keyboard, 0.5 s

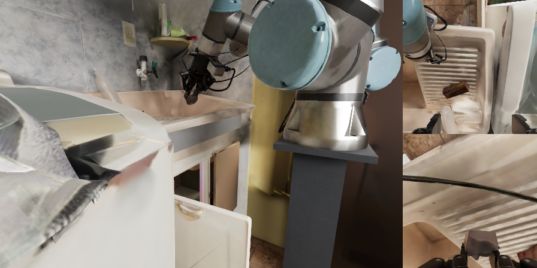R -39 9 729, -36 80 49, -84 -4 -54, 29. L -92 -304 556, -38 89 24, -53 0 -85, 88. Camera 660, 0 20 98, 100 0 0

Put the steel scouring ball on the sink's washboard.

R> a17 f16 w12 i2 e5 x29
